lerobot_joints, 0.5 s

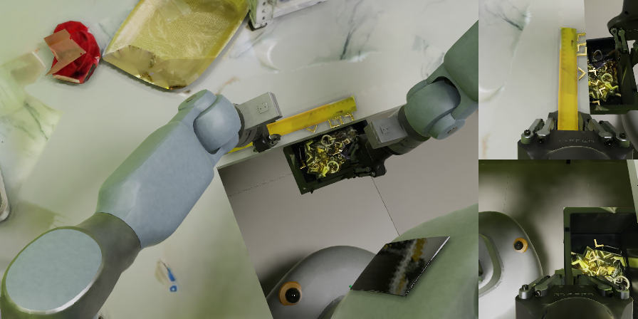R joints 33 23 -131 119 55 -10 10, 228 -236 -74, 19 34 -92, 88 -47 0, 10. L joints 155 81 -92 -82 -44 16 31, 389 -191 14, -10 -51 -86, -86 47 -18, 31. Camera 190 147 978, 21 -23 -95, -75 -66 0
{"right_j1.pos": 32.7, "right_j2.pos": 22.5, "right_j3.pos": -130.6, "right_j4.pos": 118.8, "right_j5.pos": 54.5, "right_j6.pos": -9.5, "right_j7.pos": 10.4, "right_grip.pos": 10, "left_j1.pos": 155.3, "left_j2.pos": 81.2, "left_j3.pos": -91.7, "left_j4.pos": -82.3, "left_j5.pos": -44.5, "left_j6.pos": 15.9, "left_j7.pos": 30.6, "left_grip.pos": 30}

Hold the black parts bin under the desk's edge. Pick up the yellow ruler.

{"right_j1.pos": 32.7, "right_j2.pos": 22.5, "right_j3.pos": -130.6, "right_j4.pos": 118.8, "right_j5.pos": 54.5, "right_j6.pos": -9.5, "right_j7.pos": 10.4, "right_grip.pos": 0, "left_j1.pos": 154.9, "left_j2.pos": 79.7, "left_j3.pos": -91.4, "left_j4.pos": -85.4, "left_j5.pos": -44.4, "left_j6.pos": 16.4, "left_j7.pos": 29.9, "left_grip.pos": 0}
